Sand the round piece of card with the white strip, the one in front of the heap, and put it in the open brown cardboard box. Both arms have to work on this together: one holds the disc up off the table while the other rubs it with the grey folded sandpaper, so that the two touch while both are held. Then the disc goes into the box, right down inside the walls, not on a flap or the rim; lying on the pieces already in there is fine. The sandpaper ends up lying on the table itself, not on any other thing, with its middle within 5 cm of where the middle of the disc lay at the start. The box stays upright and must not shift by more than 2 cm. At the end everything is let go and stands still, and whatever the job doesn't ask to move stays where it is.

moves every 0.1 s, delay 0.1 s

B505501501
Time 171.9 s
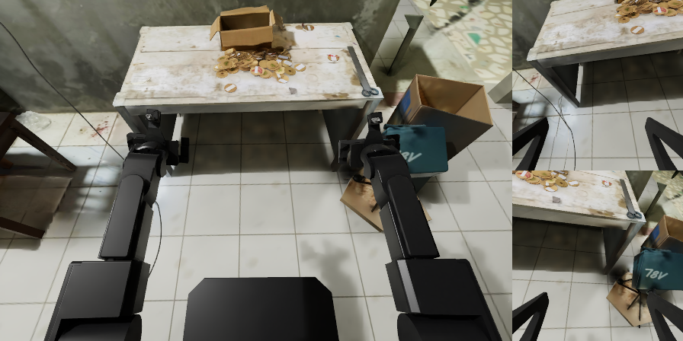C562 R577633347509554583598482501099e583607230 L439630346491554584599515500099e433608229

L501502499 B510502499
B515503498
L501502499 B518504498
B520505498
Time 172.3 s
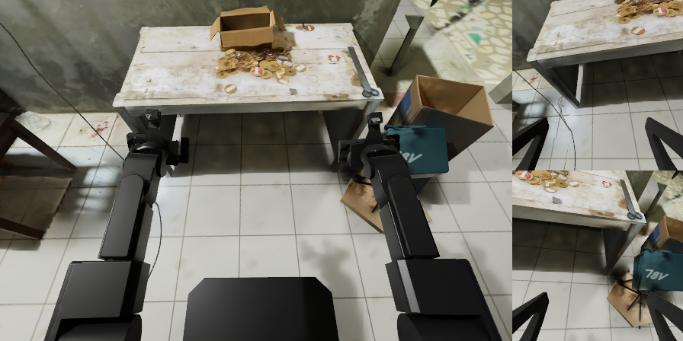C562 R577633347509554583598482501099e583607230 L439630346491554584599515500099e433608229

B520505497
B520505497
B520504497
B520504496
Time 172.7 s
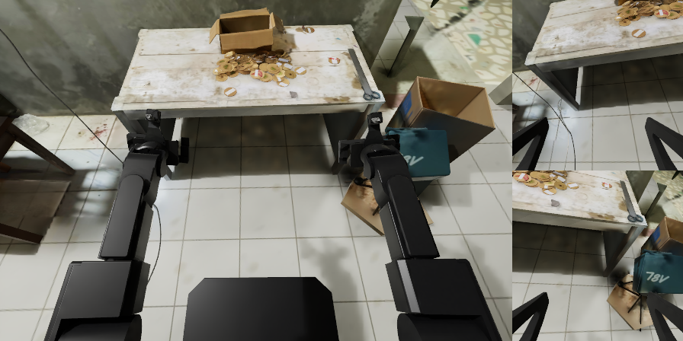C562 R577633347509554583598482501099e583607230 L439630346491554584599515500099e433608229

B520504497
B520505497
B520505496
B520505497
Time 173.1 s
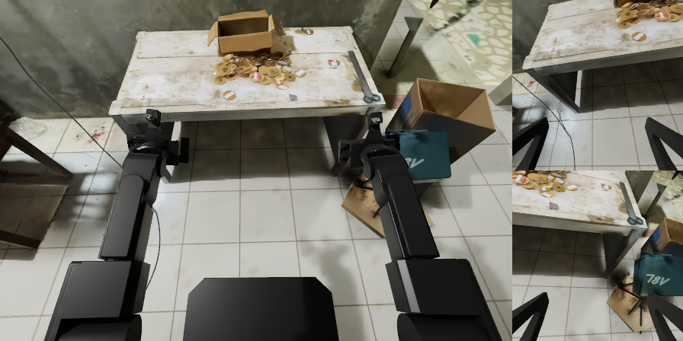C562 R577633347509554583598482501099e583607230 L439630346491554584599515500099e433608229

B520505497
B520504497
B520504497
B520504497
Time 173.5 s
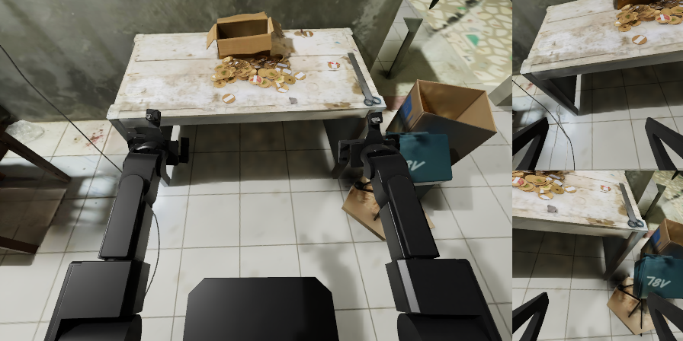C562 R577633347509554583598482501099e583607230 L439630346491554584599515500099e433608229

B520505496
B520505496
B520505497
B520505497
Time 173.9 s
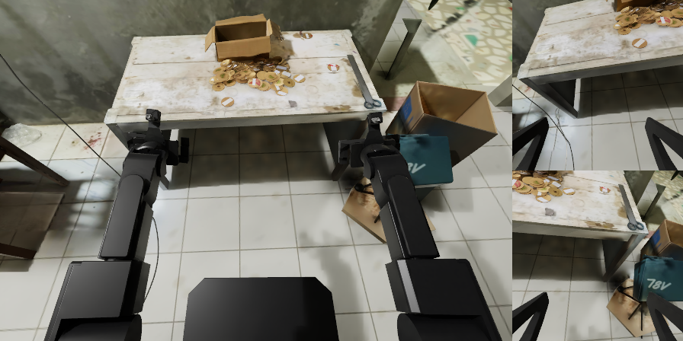C562 R577633347509554583598482501099e583607230 L439630346491554584599515500099e433608229

B520505497
B520505497
B520504497
B520504497
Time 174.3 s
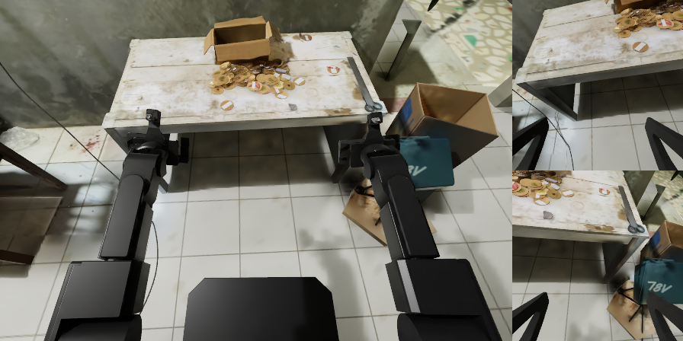C562 R577633347509554583598482501099e583607230 L439630346491554584599515500099e433608229

B520504497
B520505496
B520505496
B520505497
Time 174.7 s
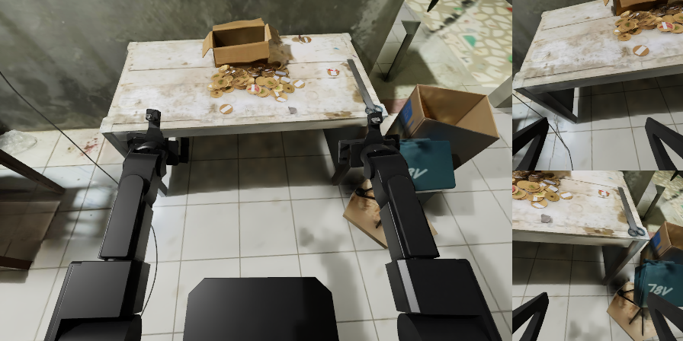C562 R577633347509554583598482501099e583607230 L439630346491554584599515500099e433608229

B520505497
B520504497
B520504497
B520504497
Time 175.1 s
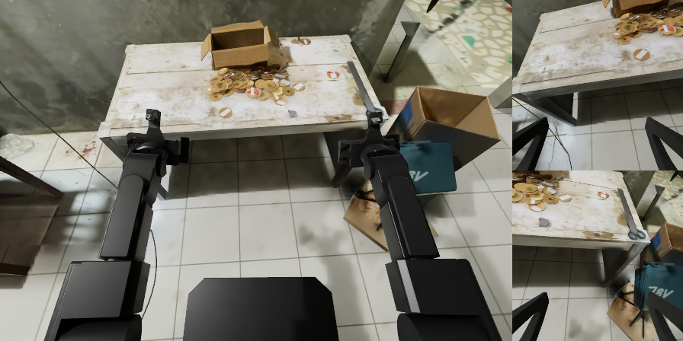C562 R577633347509554583598482501099e583607230 L439630346491554584599515500099e433608229

B520505497
B520505496
B520505497
B520505497
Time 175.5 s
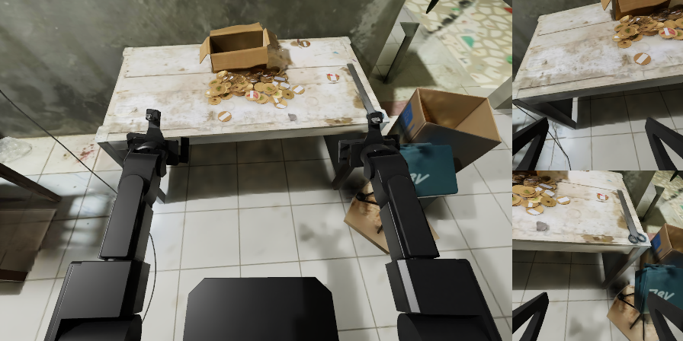C562 R577633347509554583598482501099e583607230 L439630346491554584599515500099e433608229

B520505497
B520505497
B520505497
B520504496
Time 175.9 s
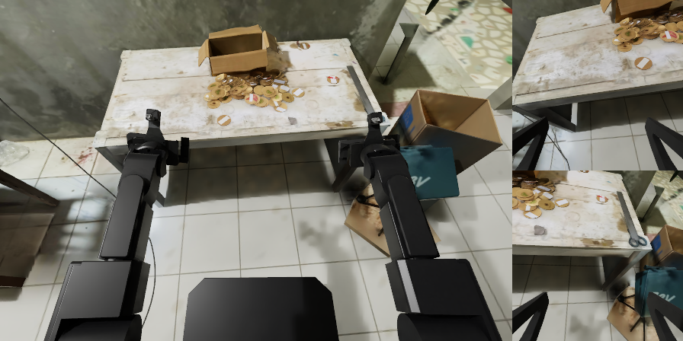C562 R577633347509554583598482501099e583607230 L439630346491554584599515500099e433608229

B520504496
B520504497
B520505497
B520505497
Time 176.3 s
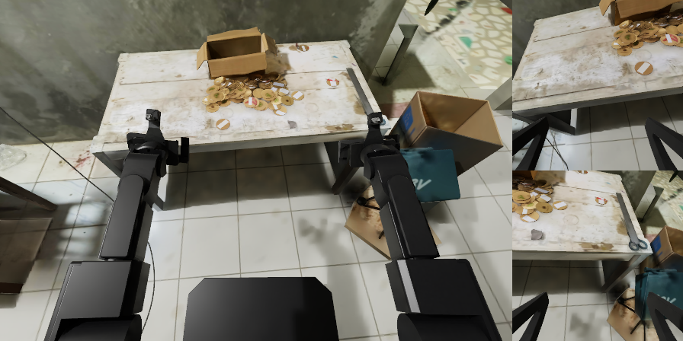C562 R577633347509554583598482501099e583607230 L439630346491554584599515500099e433608229

B520505497
B520505496
B520504497
B520504497
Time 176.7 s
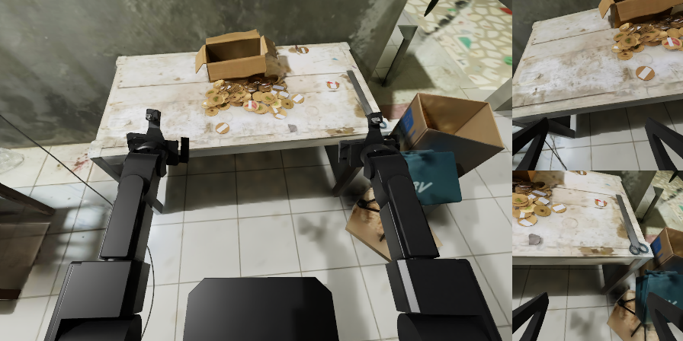C562 R577633347509554583598482501099e583607230 L439630346491554584599515500099e433608229

B520504497
B520505497
B520505496
B520505496
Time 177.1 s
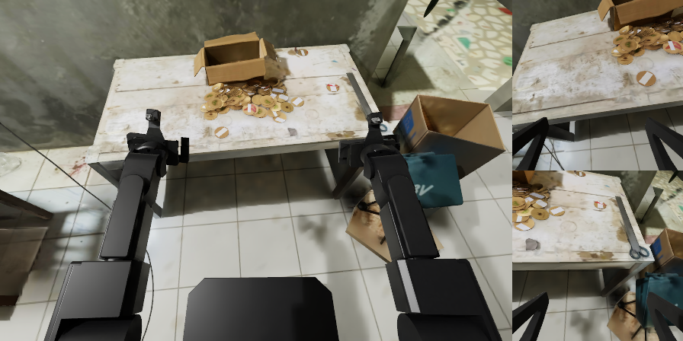C562 R577633347509554583598482501099e583607230 L439630346491554584599515500099e433608229

B520505497
B520505497
B520505497
B520505497
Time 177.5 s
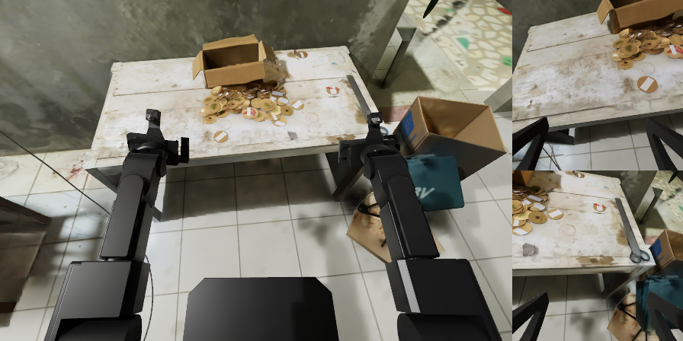C562 R577633347509554583598482501099e583607230 L439630346491554584599515500099e433608229

B520504497
B520504497
B520504497
B520505497
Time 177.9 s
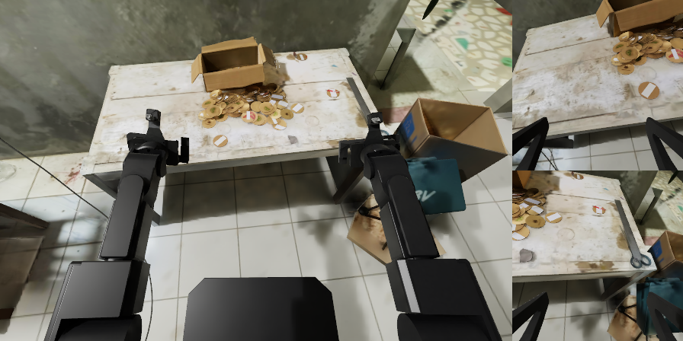C562 R577633347509554583598482501099e583607230 L439630346491554584599515500099e433608229

B520505497
B520505496
B520505497
B520505497
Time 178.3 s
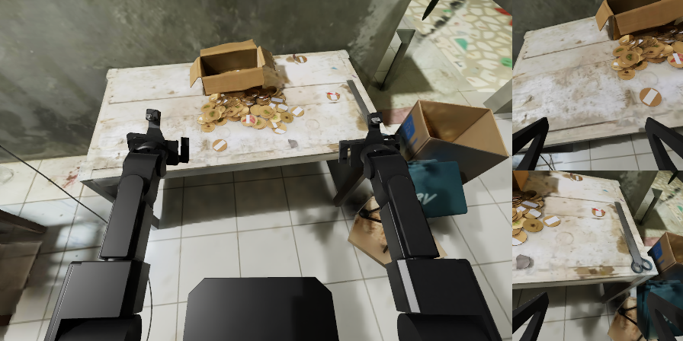C562 R577633347509554583598482501099e583607230 L439630346491554584599515500099e433608229

B520505497
B520505497
B520504497
B520504496
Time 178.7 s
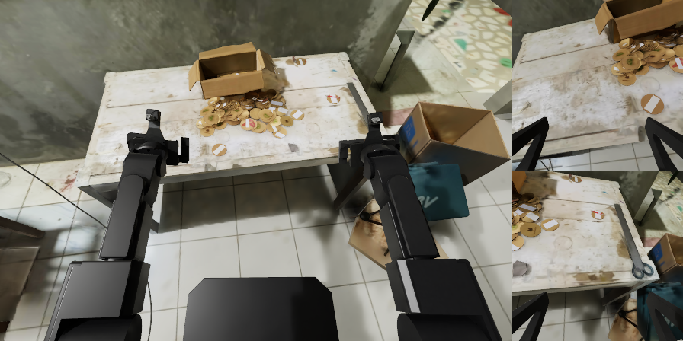C562 R577633347509554583598482501099e583607230 L439630346491554584599515500099e433608229

B520504496
B520505497
B520505497
B520505497
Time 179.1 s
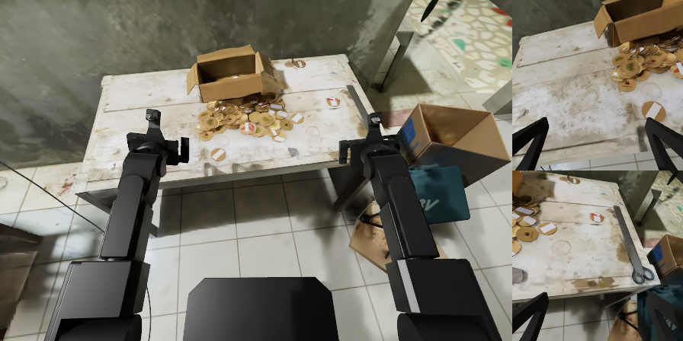C562 R577633347509554583598482501099e583607230 L439630346491554584599515500099e433608229

B520505497
B519505497
B519505497
B519505497
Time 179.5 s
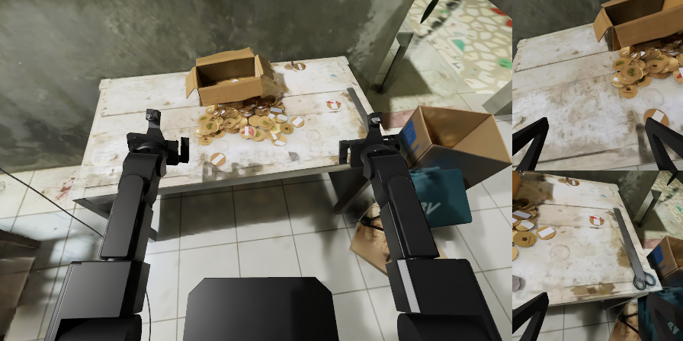C562 R577633347509554583598482501099e583607230 L439630346491554584599515500099e433608229

B520504497
B520504497
B520504496
B520505497
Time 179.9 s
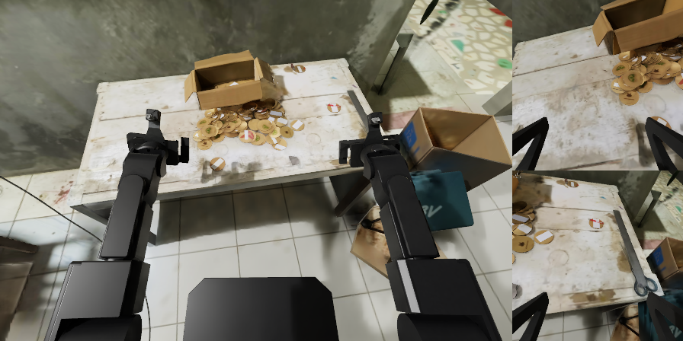C562 R577633347509554583598482501099e583607230 L439630346491554584599515500099e433608229

B520505497
B520505497
B520505497
B520505496
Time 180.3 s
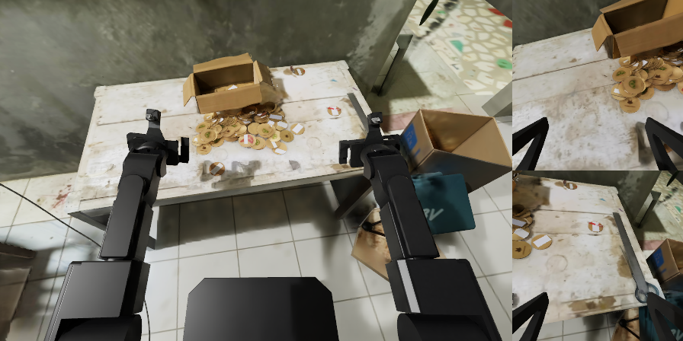C562 R577633347509554583598482501099e583607230 L439630346491554584599515500099e433608229

B520505496
B520505497
B520504497
B520504497
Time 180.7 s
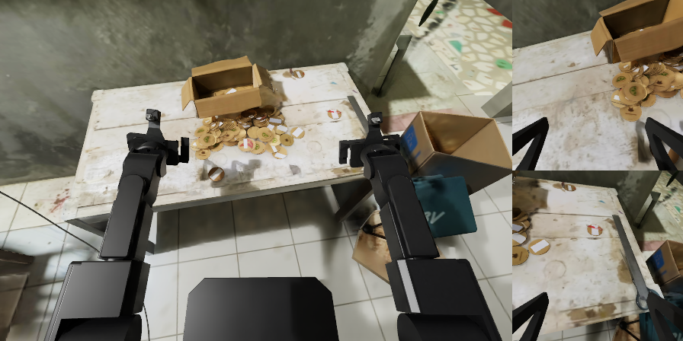C562 R577633347509554583598482501099e583607230 L439630346491554584599515500099e433608229

B520504497
B520505497
B520505497
B520505497
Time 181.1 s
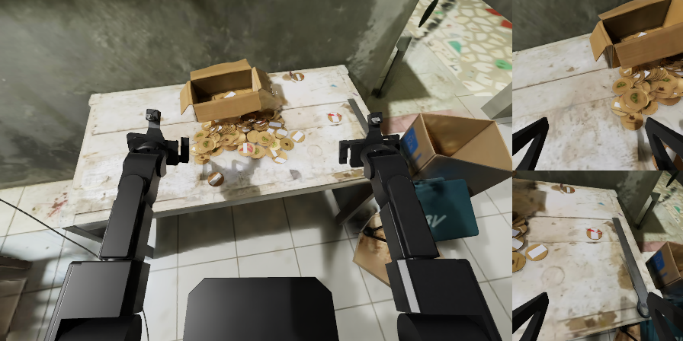C562 R577633347509554583598482501099e583607230 L439630346491554584599515500099e433608229

B520505497
B520505497
B520505497
B520505496
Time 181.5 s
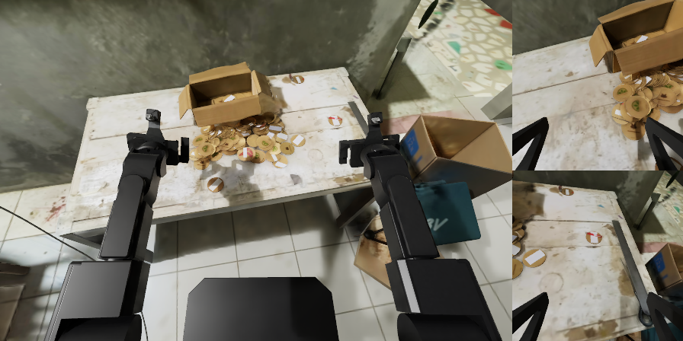C562 R577633347509554583598482501099e583607230 L439630346491554584599515500099e433608229

B520504496
B520504497
B520504497
B520505497
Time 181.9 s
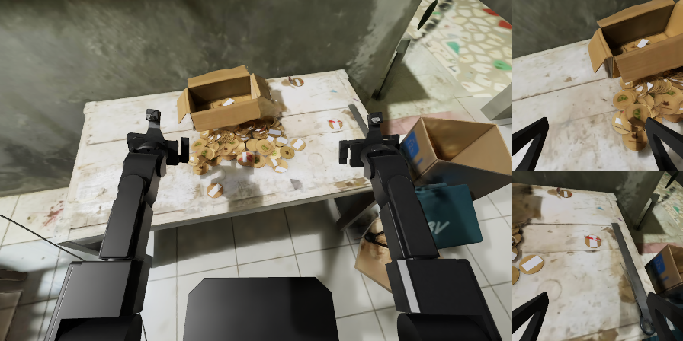C562 R577633347509554583598482501099e583607230 L439630346491554584599515500099e433608229

B519505497
B519505497
B519505496
B520505496
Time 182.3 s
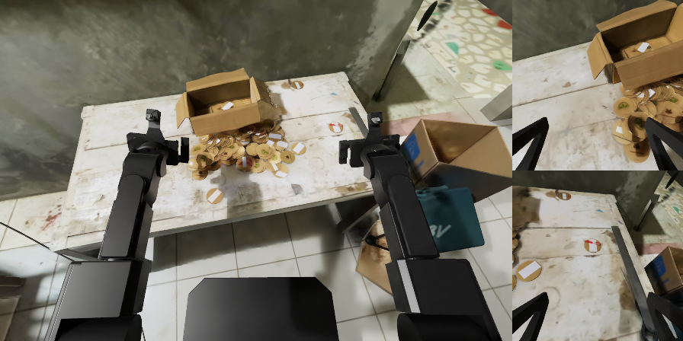C562 R577633347509554583598482501099e583607230 L439630346491554584599515500099e433608229

B520505497
B520505497
B520504497
B520504497
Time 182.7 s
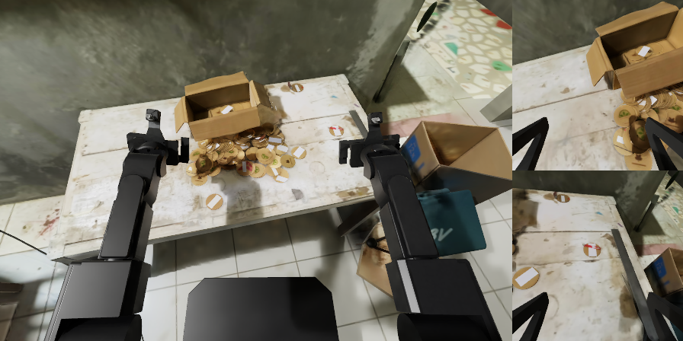C562 R577633347509554583598482501099e583607230 L439630346491554584599515500099e433608229

B520504497
B520504497
B520505497
B520505497
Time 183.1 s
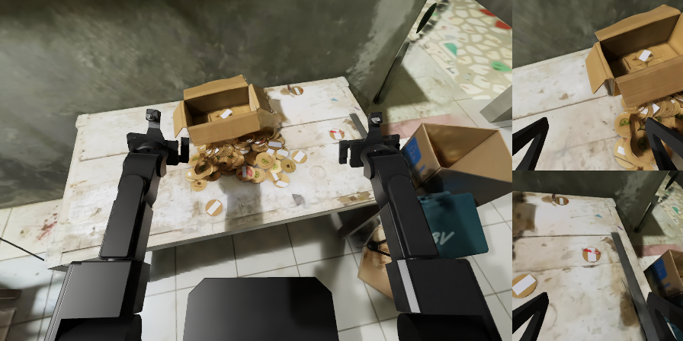C562 R577633347509554583598482501099e583607230 L439630346491554584599515500099e433608229

B520505496
B520505496
B520505497
B520504497
